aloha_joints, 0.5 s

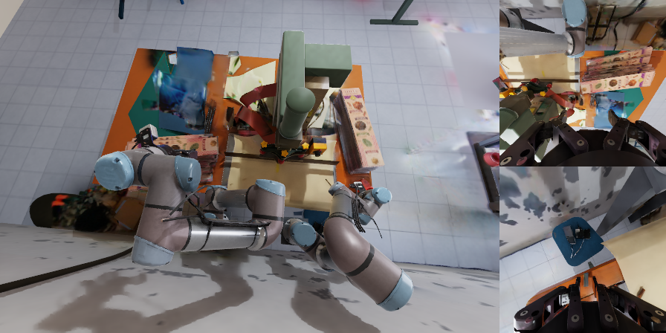R joints -128 -91 -139 -40 90 -14, 202 -567 27, 0 0 -100, 39 92 0, 26. L joints -2 -49 -78 -142 61 89, 265 289 572, 50 -1 -87, 1 100 0, 87. Camera 46 -2 1182, 28 6 -96, 9 -100 -3
[-0.035, -0.850, -1.364, -2.483, 1.063, 1.552, 0.99, -2.237, -1.596, -2.420, -0.707, 1.572, -0.249, 0.30]

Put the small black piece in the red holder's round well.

[-0.035, -0.850, -1.364, -2.483, 1.063, 1.552, 0.99, -2.238, -1.618, -2.427, -0.680, 1.571, -0.249, 0.30]
